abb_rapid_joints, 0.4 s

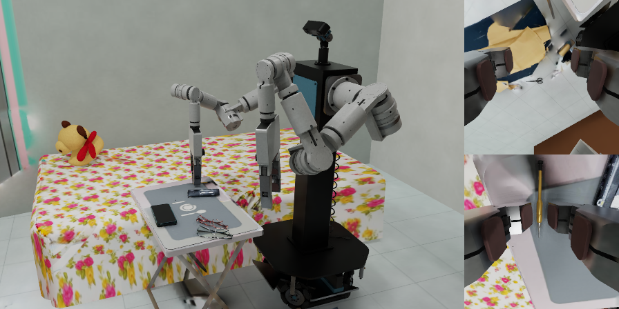R joints 156 -89 51 60 -141 114 -138, 521 -249 12, 0 -1 -100, 15 99 -1, 34. L joints -148 -74 112 -107 -70 150 -24, 433 434 223, -9 -3 -100, -66 -75 8, 102. Camera 1028 1678 881, -32 -88 -34, -94 34 0
T_ROB_R: MoveAbsJ [155.9,-89.0,50.7,60.0,-140.9,114.0,-137.6], vmax, fine, tool0;
T_ROB_R: g_MoveTo 34.0;
T_ROB_L: MoveAbsJ [-148.4,-74.3,112.2,-106.7,-70.0,149.7,-23.6], vmax, fine, tool0;
T_ROB_L: g_MoveTo 102.0;

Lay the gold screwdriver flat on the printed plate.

T_ROB_R: MoveAbsJ [155.6,-89.0,51.0,60.1,-141.0,113.9,-137.9], vmax, fine, tool0;
T_ROB_R: g_MoveTo 31.1;
T_ROB_L: MoveAbsJ [-148.7,-74.2,112.2,-106.3,-69.8,149.6,-23.3], vmax, fine, tool0;
